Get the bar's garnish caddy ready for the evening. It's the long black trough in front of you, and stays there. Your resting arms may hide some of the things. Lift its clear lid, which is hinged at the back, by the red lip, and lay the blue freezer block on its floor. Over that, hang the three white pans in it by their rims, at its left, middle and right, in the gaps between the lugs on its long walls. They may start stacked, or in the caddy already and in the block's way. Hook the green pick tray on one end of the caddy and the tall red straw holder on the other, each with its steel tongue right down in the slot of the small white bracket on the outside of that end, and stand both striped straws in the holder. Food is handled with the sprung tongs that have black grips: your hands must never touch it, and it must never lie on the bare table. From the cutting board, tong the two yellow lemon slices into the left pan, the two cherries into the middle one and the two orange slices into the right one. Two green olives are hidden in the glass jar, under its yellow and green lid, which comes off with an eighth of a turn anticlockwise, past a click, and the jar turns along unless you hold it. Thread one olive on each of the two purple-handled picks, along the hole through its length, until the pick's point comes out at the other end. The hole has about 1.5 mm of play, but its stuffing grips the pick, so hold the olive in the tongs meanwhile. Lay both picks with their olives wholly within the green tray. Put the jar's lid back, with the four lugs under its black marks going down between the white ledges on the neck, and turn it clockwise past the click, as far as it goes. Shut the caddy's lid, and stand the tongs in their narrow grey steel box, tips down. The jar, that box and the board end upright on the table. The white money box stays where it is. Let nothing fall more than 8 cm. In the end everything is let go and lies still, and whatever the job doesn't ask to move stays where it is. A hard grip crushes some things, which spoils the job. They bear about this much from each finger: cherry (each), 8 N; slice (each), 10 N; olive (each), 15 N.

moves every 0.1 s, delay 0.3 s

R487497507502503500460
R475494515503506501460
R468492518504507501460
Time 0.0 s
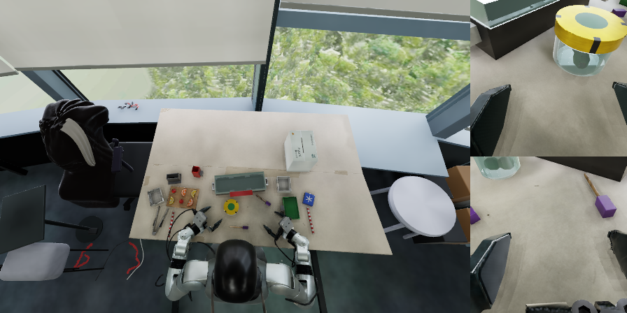C564 R538757289430535562569509572082e562730216 L474755296571531563569487429082e438735221

R466493518504507500460
R465493518504507500464
R466493517504506500480
R465493517504506500500
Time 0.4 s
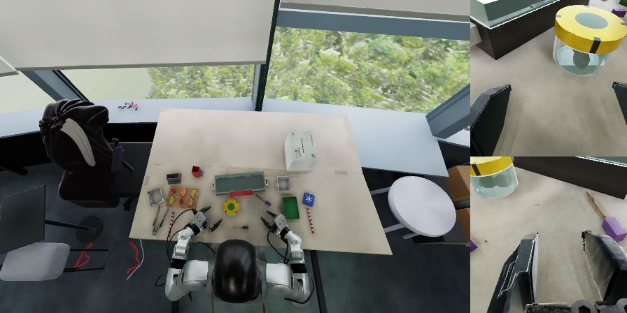C564 R530755294434532568573508568028e558733217 L474755296571531563569487429082e438735221

R465493517504507500500
R467493516504506500500
R477496509503503499500
R481496507503502499500
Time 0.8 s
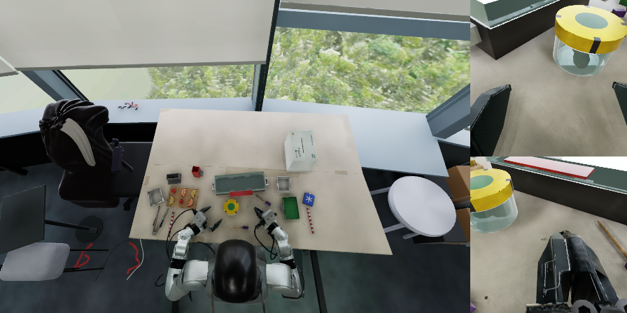C564 R519752301441527576579505561000e552738222 L474755296571531563569487429082e438735221

R482496507502503500500
R481496508502503500500
R483497506502502500500
R485498505
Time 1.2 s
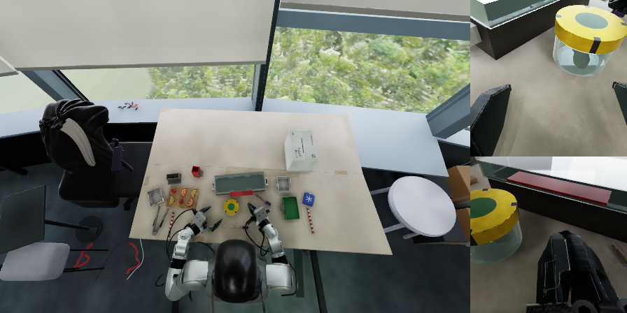C564 R512751306445525580583502556000e547741225 L474755296571531563569487429082e438735221

R487497504502501500500
R488497503
R488496503
R488496503501500500500
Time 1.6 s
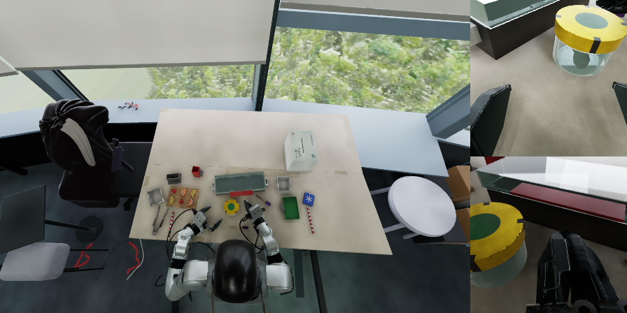C564 R507750309448523582585501553000e544742228 L474755296571531563569487429082e438735221

R489497503
R491498501
R493498500
R494497499
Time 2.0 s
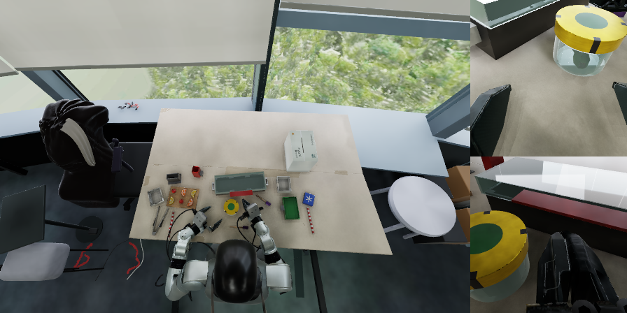C564 R505749310450523584586501551000e542742229 L474755296571531563569487429082e438735221

R494497499
R494496499
R494496499
R495496500
R497497500
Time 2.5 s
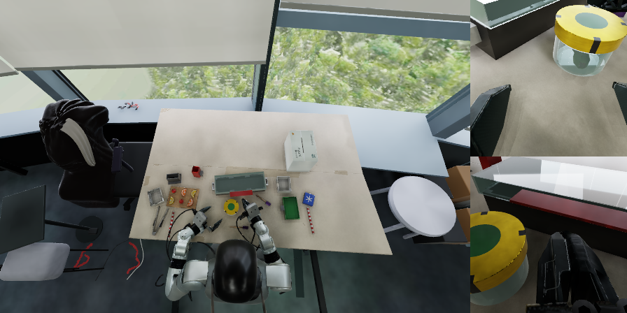C564 R505750311451523584586501550000e541743230 L474755296571531563569487429082e438735221

R499498500
hold
hold
hold
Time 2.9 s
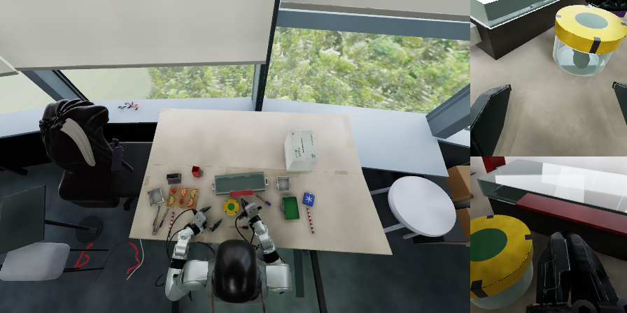C564 R504749311450522584586500551000e541743230 L474755296571531563569487429082e438735221

hold
R499506502501501500500
R498511504
R498510506
R499506506
R499502512
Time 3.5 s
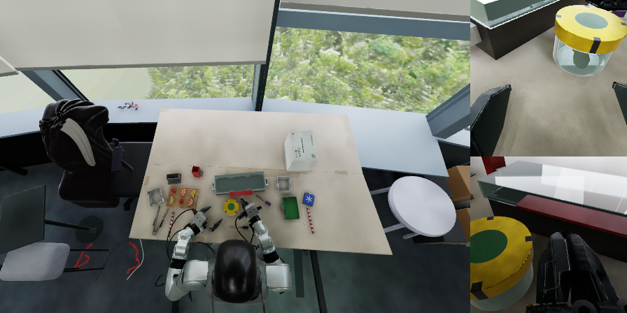C564 R504749311450522584586500551000e541743230 L474755296571531563569487429082e438735221

R498501516
R498502512
R501503505
R501495502
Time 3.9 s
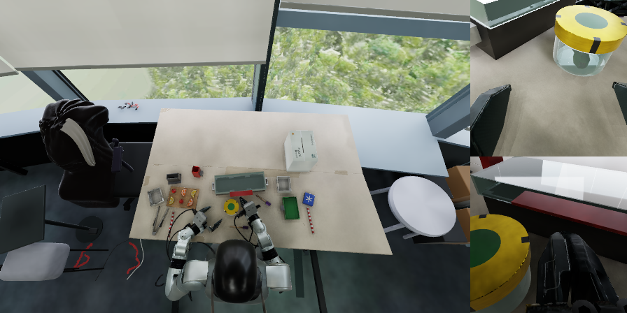C564 R502751314450521584586499551000e540743232 L474755296571531563569487429082e438735221

R500486503
R499477506
R498471509
R498467513
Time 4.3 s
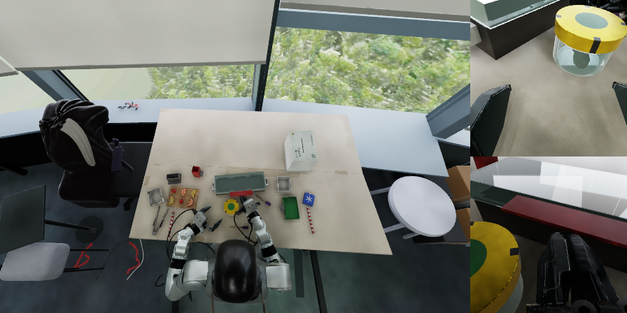C564 R503751316451523584586499551000e539743236 L474755296571531563569487429082e438735221

R498467516
R499469520
R500473522
R500477526
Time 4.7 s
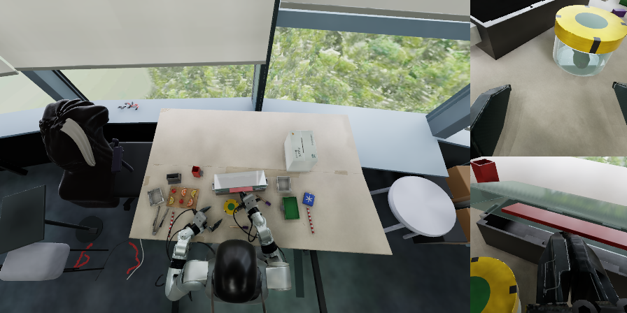C564 R502741320451522584586498551000e539742242 L474755296571531563569487429082e438735221

R500482529
R500487529
R499491526
R499494523
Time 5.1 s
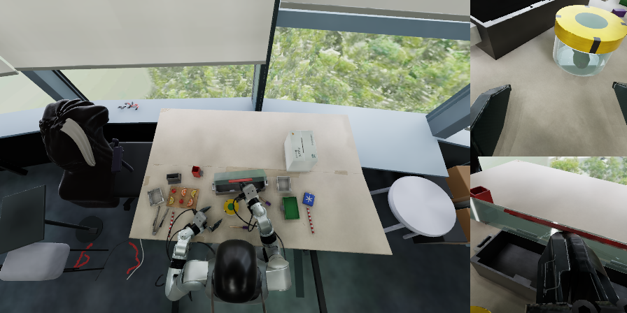C564 R502731328451521584586498551000e537739253 L474755296571531563569487429082e438735221

R500496515
R500497512
R499497512
R498496513
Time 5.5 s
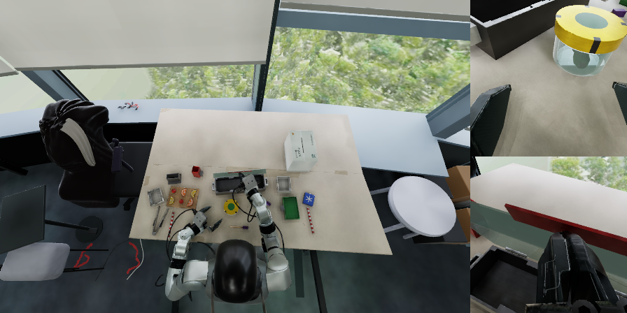C564 R502728337451522584586498551000e536735261 L474755296571531563569487429082e438735221

R498496511
R499496510
R499496510
R498495510
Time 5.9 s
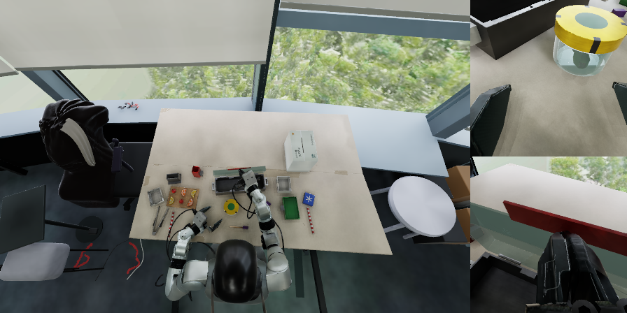C564 R502728340451523584586499550000e535733264 L474755296571531563569487429082e438735221

R499495509
R499495506
R499495503
R500495502
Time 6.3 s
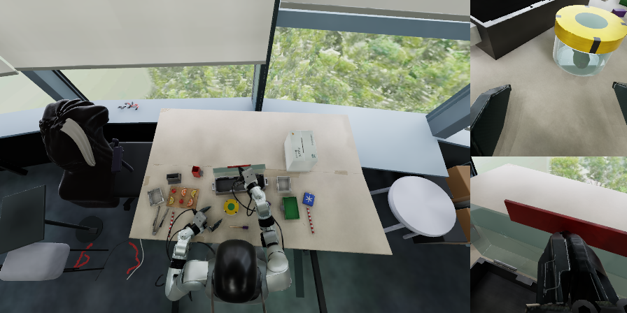C564 R501728343451523584586499550000e535731266 L474755296571531563569487429082e438735221

R500495502
R499495502
R500496501
R500497501
hold
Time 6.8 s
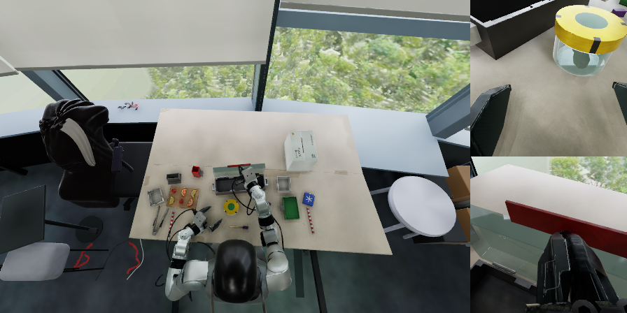C564 R501727344451523584586499550000e534731266 L474755296571531563569487429082e438735221

hold
hold
hold
R506499492 L485497503499492501500
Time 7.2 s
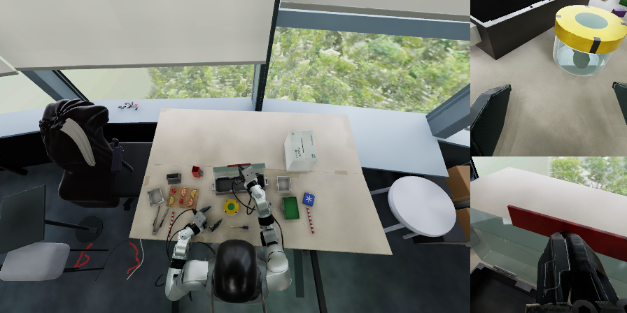C564 R501726344451522584586500551000e535731267 L474755296571531563569487429082e438735221

R511497483 L471494506497485502500
R514494477 L460491508497479502500
R513493476 L458490508497479503500
R508496484 L471493505498486502500
R516499484497502501540 L470494504498486502500
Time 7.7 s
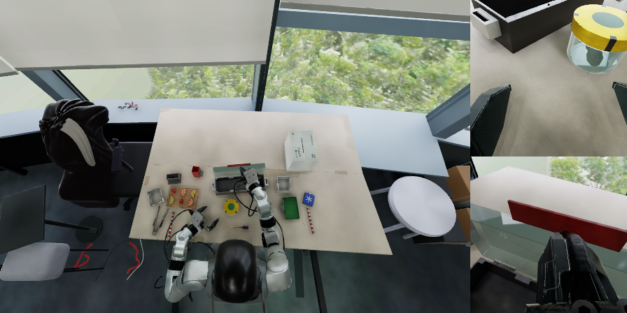C564 R503726341451522584586499550000e536732265 L468754297564534569576487436082e438734220

R526502483495505501540 L464495505497483502500
R523502486496504501540 L471496504498486502500
R526504490494506501540 L473497503498487502500
R533508492492508502528 L472497504498487502500
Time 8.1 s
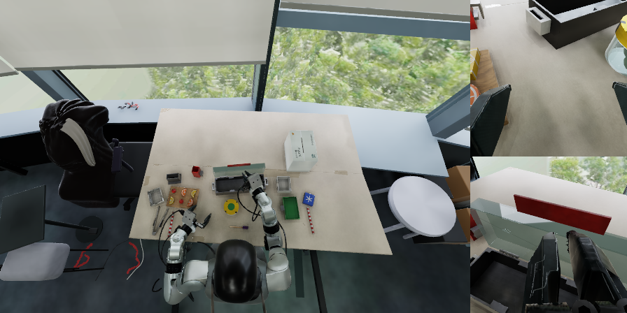C564 R508724335452522585587500549020e539734262 L457751300548537579587487453082e438734218

R541511492490511502513 L468497504497485502500
R542513492489511501500 L466497504497485502500
R542513491489511501500 L465497504497485502500
R540515491489511501500 L465498504497485502500
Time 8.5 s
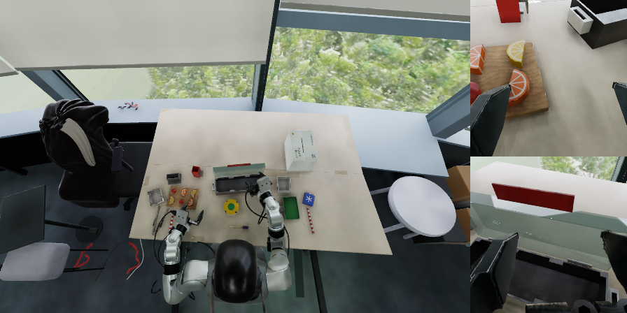C564 R518724331458527587591505542070e542735260 L447751301534540585594488468082e438734218

R540516490489512501500 L463500503497484503500
R540517490488512500500 L462500502497484503500
R539518490489511500500 L462500502497485503500
R539519489489511500500 L461500502497484502500
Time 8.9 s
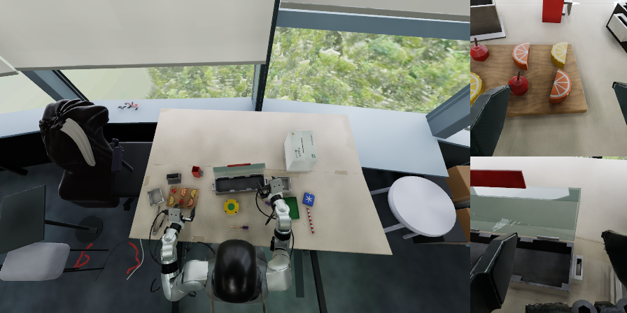C564 R532727328470536588595510529071e546735259 L437749304518543588598489485082e437734221

R540520489488512500500 L460501502496484502500
R539519489488511500500 L462502501496484502500
R538520489488511500500 L461502501496484502500
R536520489488511501500 L459502501497484502500
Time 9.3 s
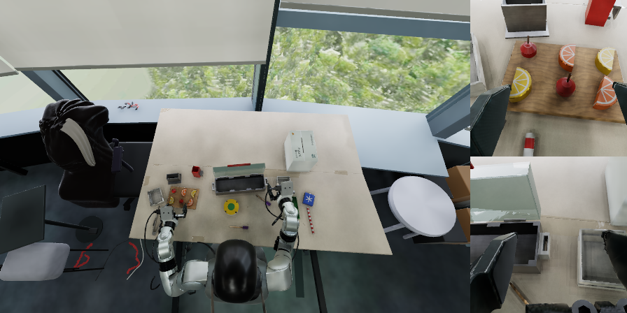C564 R546732325481546587598512514071e550734258 L425749306501546589600492503082e436735224

R534520489488511501500 L459502501497484503500
R536521489489512500500 L457503500496484503500
R537523488488512499500 L456503500496483504500
R537522489489512498500 L458503499496484503500
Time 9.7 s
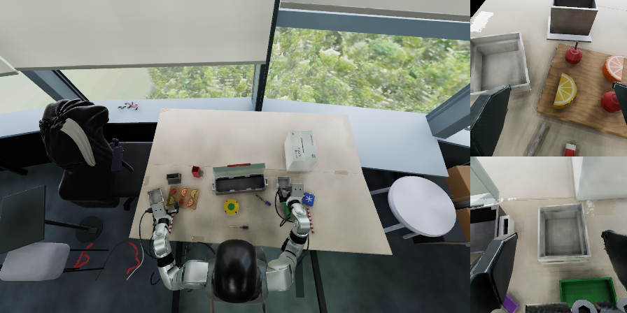C564 R559737322493556582599513500071e557731255 L413749308486548586598493520082e435735229

R539521489489512497500 L472503498497489502500
R540523488489513496500 L484501497498494502500
R538522489490512496500 L492499497499498502500
R526516491493509497500 L494497498
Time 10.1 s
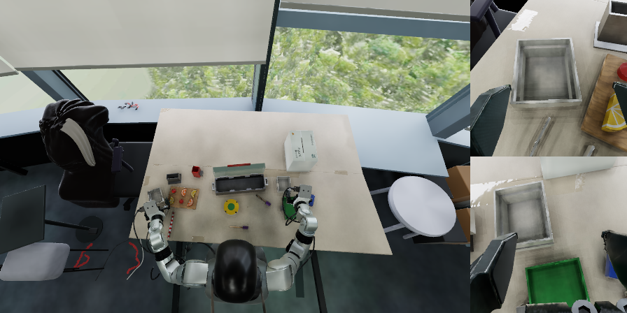C564 R569743319503566575598511486071e561729253 L401751309470551581593497536082e434734235

R523514492494507497500 L495497499
R521513492494507497500e510494493 L495497499
R521514491494507497500e511493492 L496498499
R515512493495505499500 L498498500
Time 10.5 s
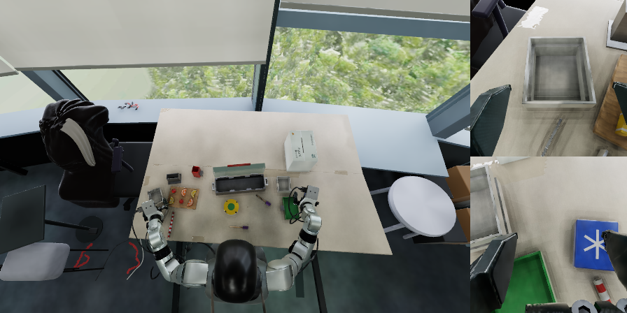C564 R579748316513572569596507475071e564728252 L399751309468552579592498539082e433734236

R512510494496504500500
R513508494496504499500
R512507494497504498500
R512507494497504498500
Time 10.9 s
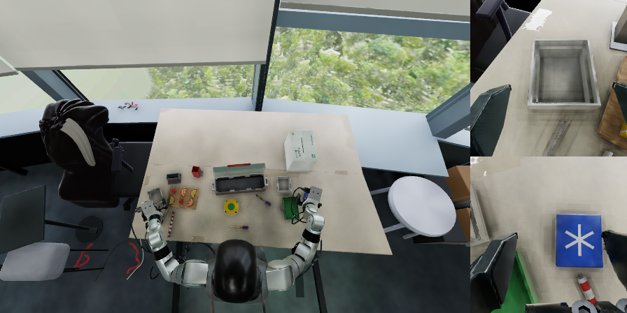C564 R584752315518575564595504469071e566726251 L398751309467551579592499539082e433734236

R513506495497504498500
R513506494496504498500
R511503495497503498500e506495496
R508501496499502498500e506496496
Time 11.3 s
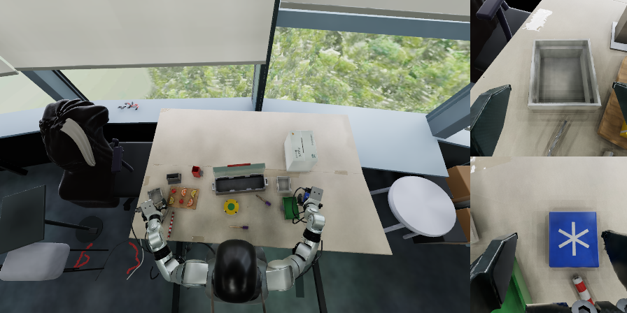C564 R586754314519576562594503466071e567726251 L398751309467551579592499540082e433734236

R505501497
R504503496
R505502495
R505501496
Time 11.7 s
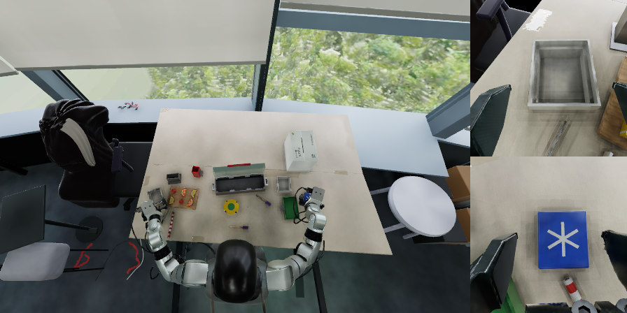C564 R588754314522577560594501465071e568724250 L398751309467551579592499539082e433734236

R503500498
R502500499
hold
hold
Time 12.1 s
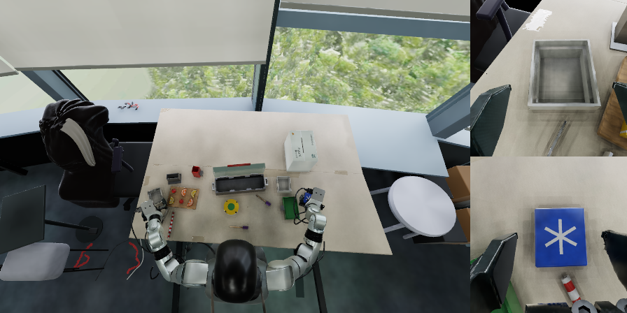C564 R589755313522577559593501464071e568724250 L398751309467551579592499539082e433734236

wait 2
R501505503
R503511507500498500500
R504515510
R506515511
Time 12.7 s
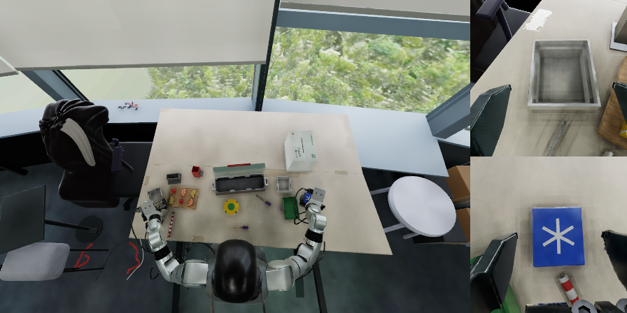C564 R589755313523577559593500463071e568724250 L398751309467551579592499539082e433734236

R504512511
R504510509
R503506507
R503504506
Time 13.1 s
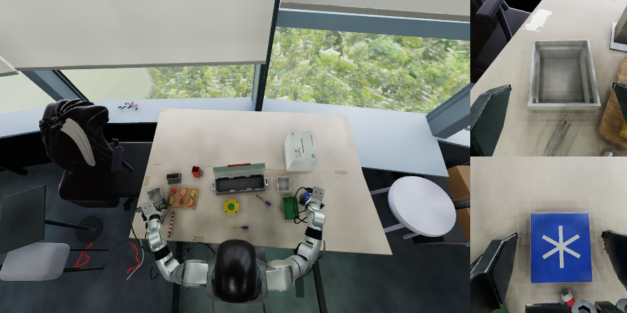C564 R590760316521578559594501465071e568723251 L398751309467551579592499539082e433734236

R501502504
R500501503
R500501501499500499470
R500501500499500499470
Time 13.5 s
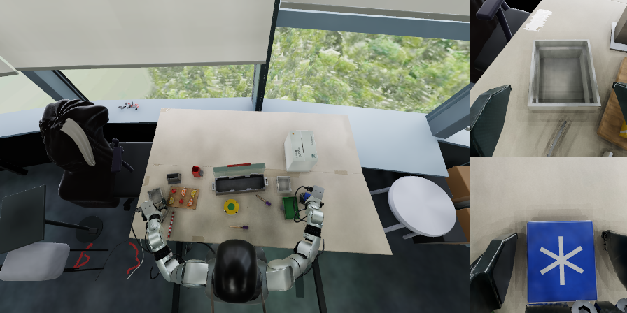C564 R591762318522578559594501465071e568723253 L398751309467551579592499539082e433734236

R499501500499499499482
R498501500499499499492
R498501500499499499492
R499501500500500500492
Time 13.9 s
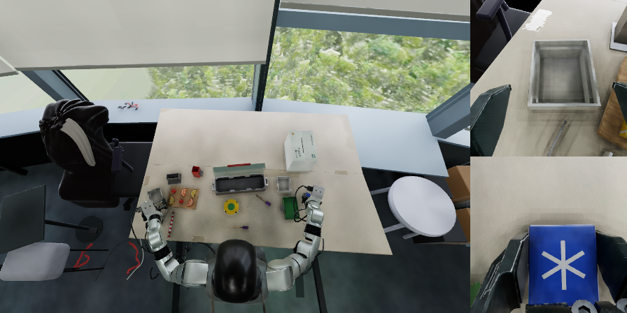C564 R592762318522577559593501464050e568723253 L398751309467551579592499539082e433734236

R499488500
R499476500
R499478501
R501484504
